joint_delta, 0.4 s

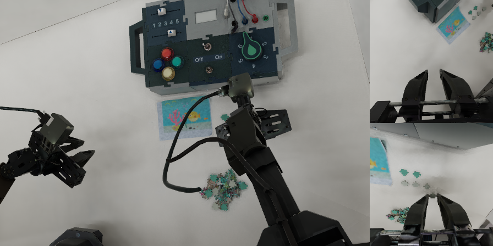R joints 28 26 24 -5 42 18, 327 -125 37, -1 -5 -100, 25 -97 4, 20. L joints 4 -11 51 -23 37 57, 282 266 137, 24 -22 -94, -61 -79 3, 30. Camera 292 -200 859, 7 29 -95, 2 -96 -29

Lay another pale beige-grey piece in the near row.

R465524501510454550494
